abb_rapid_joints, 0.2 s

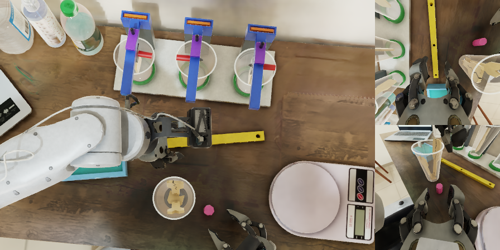R joints -96 -29 29 -111 -68 9 -22, 199 -71 58, 55 79 -27, 82 -57 1, 46. L joints 51 -54 -31 -107 48 -25 -60, 339 35 86, 12 -47 -87, -98 -17 -4, 38. Camera 227 -1 1007, 16 2 -99, 14 -99 0
T_ROB_R: MoveAbsJ [-95.5,-29.4,29.3,-110.6,-68.4,9.4,-22.3], vmax, fine, tool0;
T_ROB_R: g_MoveTo 46.4;
T_ROB_L: MoveAbsJ [50.7,-54.2,-31.3,-106.9,48.3,-24.6,-60.3], vmax, fine, tool0;
T_ROB_L: g_MoveTo 37.6;

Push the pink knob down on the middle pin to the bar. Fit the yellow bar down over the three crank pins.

T_ROB_R: MoveAbsJ [-95.6,-29.4,29.1,-110.6,-68.3,9.6,-22.6], vmax, fine, tool0;
T_ROB_R: g_MoveTo 45.4;
T_ROB_L: MoveAbsJ [49.1,-58.7,-29.9,-102.2,48.7,-25.1,-60.8], vmax, fine, tool0;
T_ROB_L: g_MoveTo 40.0;
